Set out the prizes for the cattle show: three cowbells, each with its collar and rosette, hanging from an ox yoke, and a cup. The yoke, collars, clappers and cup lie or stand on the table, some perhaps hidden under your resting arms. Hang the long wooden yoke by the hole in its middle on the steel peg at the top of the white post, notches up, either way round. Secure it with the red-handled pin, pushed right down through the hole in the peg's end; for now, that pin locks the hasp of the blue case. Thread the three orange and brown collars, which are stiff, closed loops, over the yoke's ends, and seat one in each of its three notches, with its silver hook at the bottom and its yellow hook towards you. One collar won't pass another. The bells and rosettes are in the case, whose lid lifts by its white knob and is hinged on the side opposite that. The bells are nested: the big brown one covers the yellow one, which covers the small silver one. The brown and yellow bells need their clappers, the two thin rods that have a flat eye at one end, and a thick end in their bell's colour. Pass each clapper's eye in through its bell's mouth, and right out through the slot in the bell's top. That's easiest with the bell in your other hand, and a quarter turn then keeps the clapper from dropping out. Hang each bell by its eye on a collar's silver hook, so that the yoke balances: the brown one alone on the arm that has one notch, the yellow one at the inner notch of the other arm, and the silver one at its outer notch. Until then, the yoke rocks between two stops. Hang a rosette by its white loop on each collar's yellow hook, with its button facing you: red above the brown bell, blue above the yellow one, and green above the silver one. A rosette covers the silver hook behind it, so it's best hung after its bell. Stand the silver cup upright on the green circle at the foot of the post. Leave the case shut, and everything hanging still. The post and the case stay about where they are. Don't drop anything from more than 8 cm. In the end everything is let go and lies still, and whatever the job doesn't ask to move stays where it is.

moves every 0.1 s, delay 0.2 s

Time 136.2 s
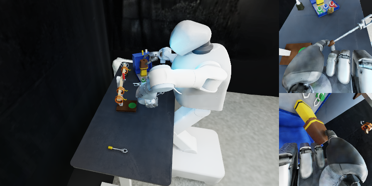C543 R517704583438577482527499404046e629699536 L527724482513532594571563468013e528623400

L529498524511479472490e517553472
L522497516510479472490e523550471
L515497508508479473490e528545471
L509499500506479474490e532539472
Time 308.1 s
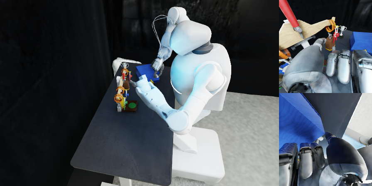C543 R543722550502600490592502539016e575599582 L490689490448495585554576537039e553669378

R501503499499500499490
R500503499
R500502499500500500528
R500500500500500500528
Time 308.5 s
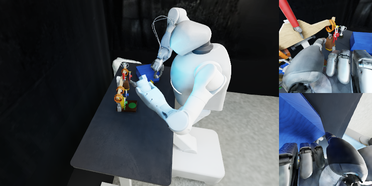C543 R543723550503599490592502539016e576600584 L490689490448495585554576537039e553669378

R500500500500500500518
hold
hold
hold
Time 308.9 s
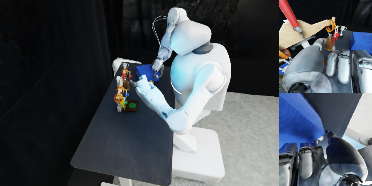C543 R543723550503599490592501540038e576600584 L490689490448495585554576537039e553669378

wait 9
R499500497e501501501
R495499489498499501500e503505505
R490498479495498501500e507510509
R486495470493497502500e510516513
